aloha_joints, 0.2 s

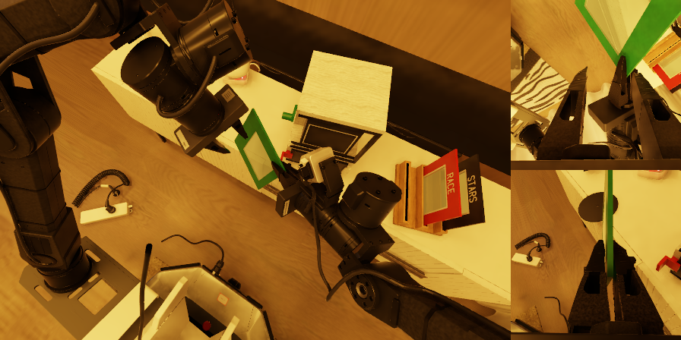R joints 44 95 -57 -32 16 -14, 357 24 500, 37 87 -32, 87 -45 -21, 4. L joints -57 99 -129 79 23 -110, 327 103 567, 24 -32 -92, 87 -35 35, 33. Camera 183 -33 919, 32 21 -92, 54 -84 0
[-1.003, 1.727, -2.251, 1.380, 0.394, -1.916, 0.32, 0.772, 1.654, -1.000, -0.554, 0.288, -0.246, 0.04]

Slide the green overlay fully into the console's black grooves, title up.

[-1.003, 1.727, -2.251, 1.380, 0.394, -1.916, 0.31, 0.816, 1.636, -0.932, -0.610, 0.217, -0.397, 0.00]
